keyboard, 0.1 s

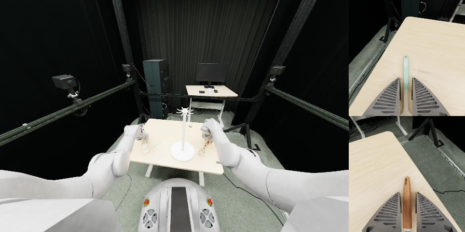R 326 710 657, 30 86 41, 80 0 -60, 38. L -292 714 701, -9 79 61, 99 0 15, 29. Base. Camera 732, 0 54 84, 100 1 0

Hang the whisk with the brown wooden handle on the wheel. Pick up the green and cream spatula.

-
